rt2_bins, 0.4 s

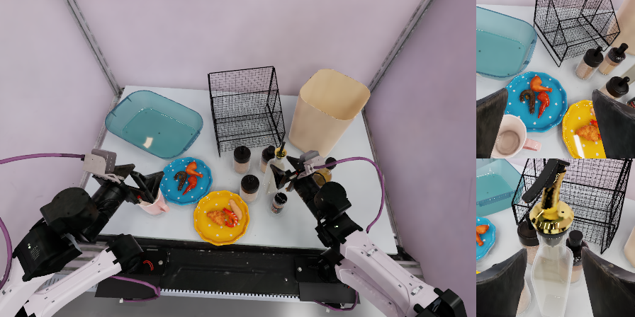R 268 -137 215, 85 53 3, 53 -85 0, 55. L 175 226 305, 94 -32 -13, -30 -94 19, 86. Camera -114 -8 864, 51 0 -86, 4 -100 2

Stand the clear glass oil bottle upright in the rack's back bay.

0 132 130 126 127 129 128 92 128 128 128 128 128 128 0
